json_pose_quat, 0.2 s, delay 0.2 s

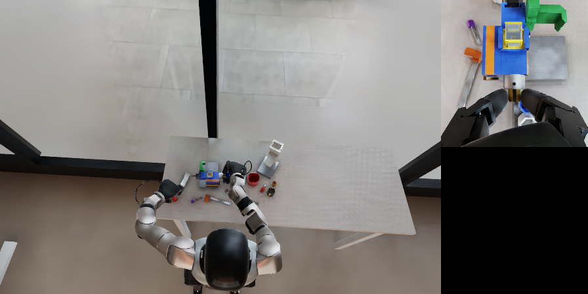R 383 16 101, -1 48 -88, 100 6 2, 15, tips -11 72 126, -11 95 124, -47 42 59. L 288 251 32, 0 -3 -100, 71 -70 2, 36, tips 8 62 125, 9 105 132, 45 42 56. Camera -99 14 1254, 48 3 -88, 6 -100 1
{"right": {"position": [0.383, 0.016, 0.101], "rotation": [0.174, -0.662, -0.707, -0.178], "gripper": 0.015, "thumb": [-0.011, 0.072, 0.126], "index": [-0.011, 0.095, 0.124], "middle": [-0.047, 0.042, 0.059]}, "left": {"position": [0.288, 0.251, 0.032], "rotation": [0.014, 0.922, 0.386, -0.007], "gripper": 0.036, "thumb": [0.008, 0.062, 0.125], "index": [0.009, 0.105, 0.132], "middle": [0.045, 0.042, 0.056]}}

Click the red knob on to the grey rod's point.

{"right": {"gripper": 0.001, "index": [-0.011, 0.096, 0.124]}, "left": {"position": [0.286, 0.253, 0.018], "rotation": [0.008, 0.922, 0.388, -0.003], "gripper": 0.043}}
